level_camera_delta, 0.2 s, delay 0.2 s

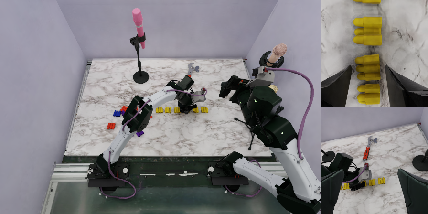R 291 544 420, 3 15 99, 98 18 -6, 87. L 164 921 532, 57 82 2, 3 0 -100, 51. Camera 947, 0 86 51, 100 0 0

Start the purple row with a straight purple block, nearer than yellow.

R500500500500500500500 L470456490500504503501
